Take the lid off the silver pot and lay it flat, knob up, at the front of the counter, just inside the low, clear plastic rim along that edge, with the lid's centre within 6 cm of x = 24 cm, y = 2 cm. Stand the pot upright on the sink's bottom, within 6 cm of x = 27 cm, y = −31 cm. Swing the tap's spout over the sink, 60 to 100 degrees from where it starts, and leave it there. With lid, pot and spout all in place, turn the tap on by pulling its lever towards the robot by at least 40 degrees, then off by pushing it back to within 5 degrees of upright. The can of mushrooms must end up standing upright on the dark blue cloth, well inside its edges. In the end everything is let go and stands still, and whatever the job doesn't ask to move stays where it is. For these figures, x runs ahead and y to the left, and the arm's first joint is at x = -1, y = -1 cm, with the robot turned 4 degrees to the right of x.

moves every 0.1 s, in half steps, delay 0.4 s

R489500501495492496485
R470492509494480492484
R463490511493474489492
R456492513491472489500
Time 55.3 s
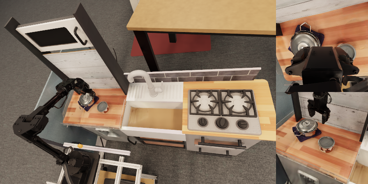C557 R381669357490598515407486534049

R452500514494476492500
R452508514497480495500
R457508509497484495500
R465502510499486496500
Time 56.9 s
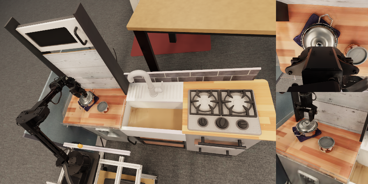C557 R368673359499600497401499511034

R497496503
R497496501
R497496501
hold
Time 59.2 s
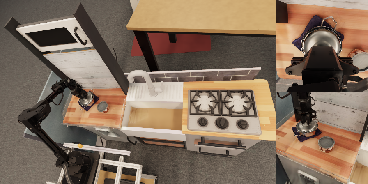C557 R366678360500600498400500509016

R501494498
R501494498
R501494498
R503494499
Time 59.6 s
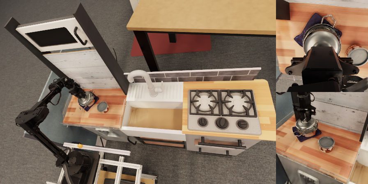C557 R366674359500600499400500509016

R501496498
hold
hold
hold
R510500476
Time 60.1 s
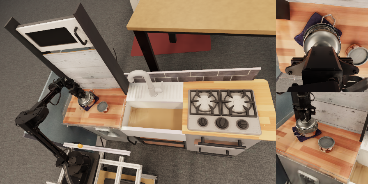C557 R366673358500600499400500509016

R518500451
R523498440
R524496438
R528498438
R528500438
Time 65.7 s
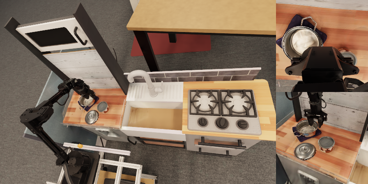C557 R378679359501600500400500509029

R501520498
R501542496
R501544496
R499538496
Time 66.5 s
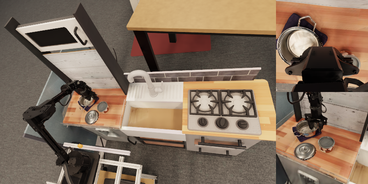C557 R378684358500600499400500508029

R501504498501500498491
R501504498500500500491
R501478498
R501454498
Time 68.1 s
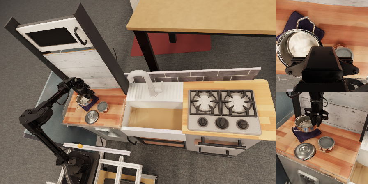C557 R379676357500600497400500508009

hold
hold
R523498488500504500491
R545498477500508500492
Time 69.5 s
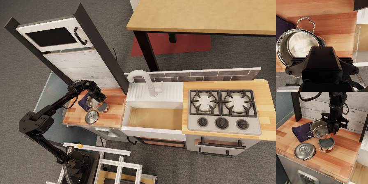C557 R400673347499600497403500524009

R568502469501514498492
R568502469500514500492
R568502469500514500492
R572504472500514500492
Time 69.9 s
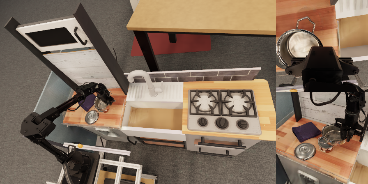C557 R413673341498600498405499532009

R570506472498514499492
R568510471497514501492
R566510471497512501492
R568508471497512501492
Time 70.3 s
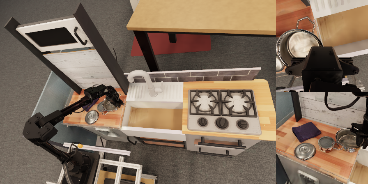C557 R427671336500600500408500540009

R569510474497514501492
R567512473497514501492
R568512471497512501492
R568510471497512503492
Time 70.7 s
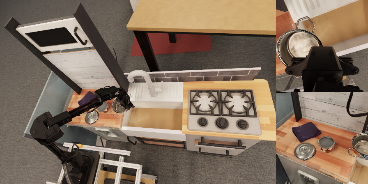C557 R440671331500600501412500548009

R567514473497514503492
R567518475499514502492
R556538476499512502492
R549554478497510501492
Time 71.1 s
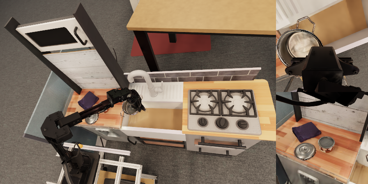C557 R454671327500600500417500556009

R530570486
R515578492
R506580495
R499580496
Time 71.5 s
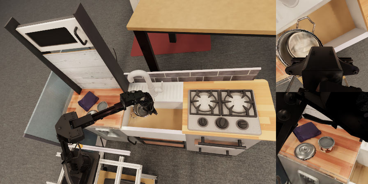C557 R466674322500600500423500563009

R497584495
R496584492
R495578494
R495568494
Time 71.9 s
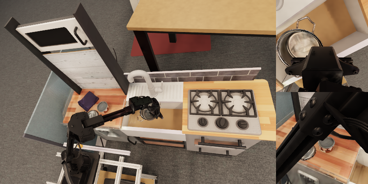C557 R470687322501600501424500565009

R497556495
R497546495
R497538495
R499532496
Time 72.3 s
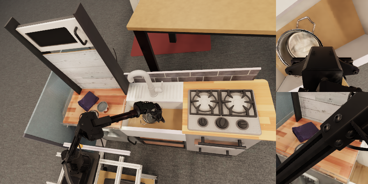C557 R470699322500600501424500565009

R501526496
R501524496
R501524496
R501524496
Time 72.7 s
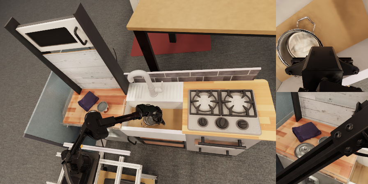C557 R469707321498600500424499565009

R501524498
R501518498
R501512498500498500518
R503508499501498498518
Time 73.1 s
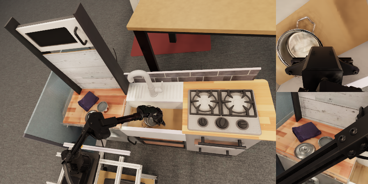C557 R469711321498600500424499565009

R501508496498498499512
R499508496
R497510495
R497508497
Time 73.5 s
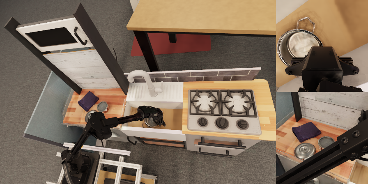C557 R469713321498600500424499565019

R499506497
R499504497
hold
hold
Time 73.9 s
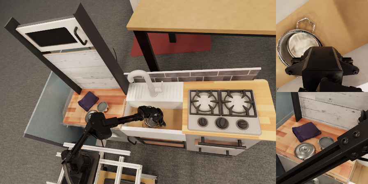C557 R469713321499600500424499565025

hold
R500474500
R497446501
R496414501
R497388503
R487384508
R475390513
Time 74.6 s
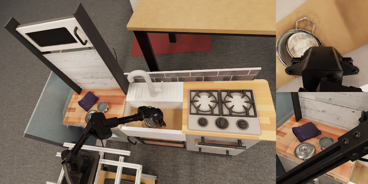C557 R469713321498600499424499565025

R460416521503494499500
R450440526503488499500
R435462532501484503500
R432470537502482501500
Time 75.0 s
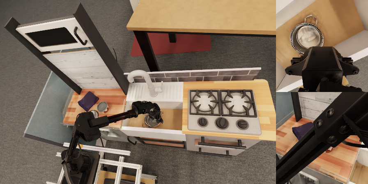C557 R468694320498600499424499565025

R430478535500484500500
R430482535500484500500
R432486537503484499500
R432486535503484499500
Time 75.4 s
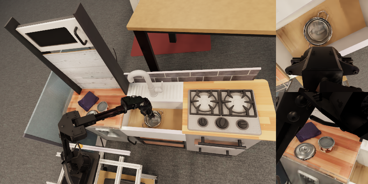C557 R460684323499600499420499561025

R432484535503484499500
R432484535503484499500
R430486535503486499500
R430488535503486499500
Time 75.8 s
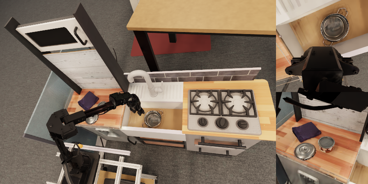C557 R447682328497600498414499551025

R431486533503484499500
R428486530502484501500
R427488525502480501500
R426488523503476499500
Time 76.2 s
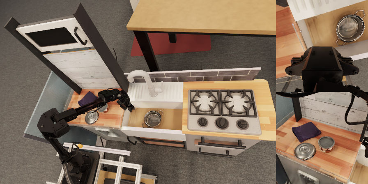C557 R434681334498600498409499541025

R426490516503474499500
R428490515502474501500
R453490510502484501500
R459498510503490499500
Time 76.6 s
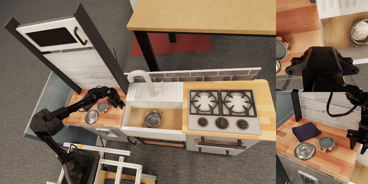C557 R421679338498600498405499530025

R461502511503492499500
R460504508500490500500
R466502508
R471504505500496500500
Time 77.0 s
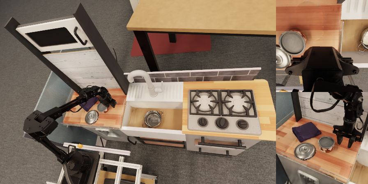C557 R411679341498600498402499518025

R475502505
R478502503500496500500
R479502506
R479502506502496501500
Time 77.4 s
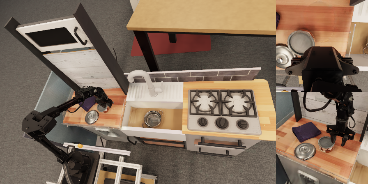C557 R405680342499600498401499513025

R480502504
R485500501
R489498501
R492498499
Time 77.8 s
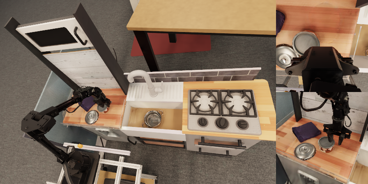C557 R402680343499600499401499511025

R491498501
R491498501
R491498501
R496500501
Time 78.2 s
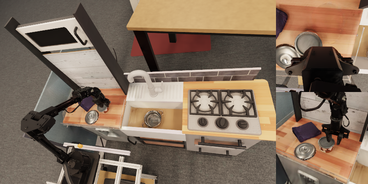C557 R401681343499600499400499509025

hold
hold
hold
R500520500
R502538501
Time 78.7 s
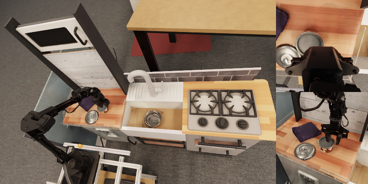C557 R400681343499600499400499509025

R501538498
R501536496
R501520496497500501474
R501508498498500499474
R501504498498500499489
R501504498498500499493
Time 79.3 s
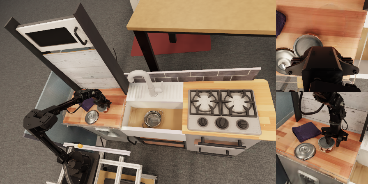C557 R400686344499600501400499509025

R503502499498500499493
R503502499498498499493
R501486498
R501470498
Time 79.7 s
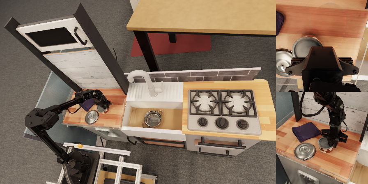C557 R400687344499600501400499510007

R497456501
R492448506
R493460510
R496480507
R499492502
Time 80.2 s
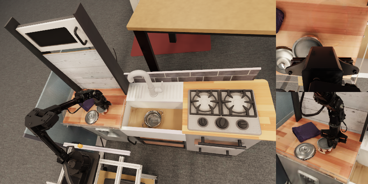C557 R400687343499600498400499510007

R499492502
R499492502
R499492502
R499494502
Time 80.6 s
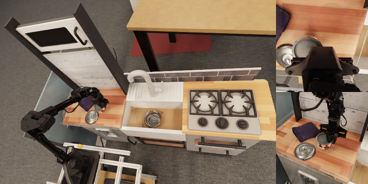C557 R399681343499600497400499509007

hold
hold
hold
R477500512
R457500524
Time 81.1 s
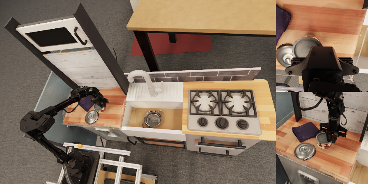C557 R399681343499600498400499509007

R442500532
R437504533
R435506532
R435510532
R438508529
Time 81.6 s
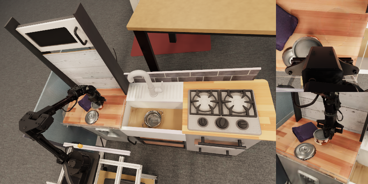C557 R394679347500600500401500510007

R446510525
R459510518
R469516513
R476520509
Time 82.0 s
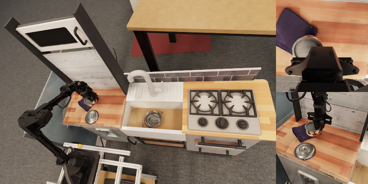C557 R382678354500600501400500510007

R481522507
R485520508
R487518507
R492514504
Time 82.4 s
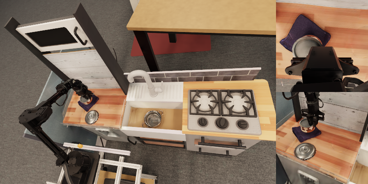C557 R375678358500600501400500509007

R496516499
R498520499
R499522502
R501520498
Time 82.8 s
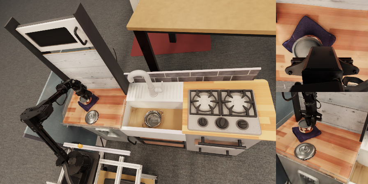C557 R372681359500600499400500508007

R499516497499502502518
R500510500500502500518
R500510500500500500513
R499510497
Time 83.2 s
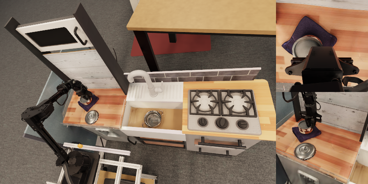C557 R372683360500600499400500508007

R501510498
R501508498
R499506497
hold
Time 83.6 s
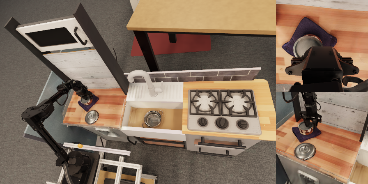C557 R372683360500600500400500509023

hold
hold
hold
R502470501
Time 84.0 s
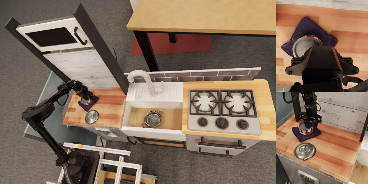C557 R372684360500600500400500509023

R502440501
R521428494503508499526
R539424496507514498526
R558442489507518498514
R571462487507524498500
R579470483507526498500
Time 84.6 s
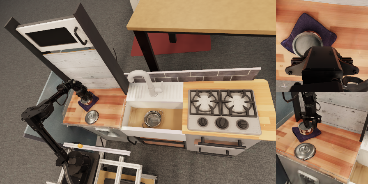C557 R372682358500600495400501509023

R578474481505526497500
R579472481506526495500
R579472481508526494500
R578474479506524495500
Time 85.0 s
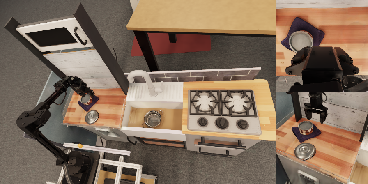C557 R380671357500600501402500519049

R578474479508524496500
R578474479506524495500
R578474479506526495500
R578474479506526495500
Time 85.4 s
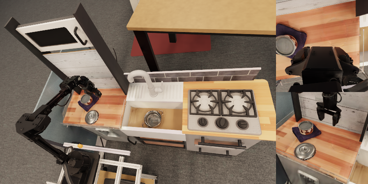C557 R394667354503600504406501535049

R578472479508524494500
R580470479508524494500
R580472479506524495500
R578472479506524495500
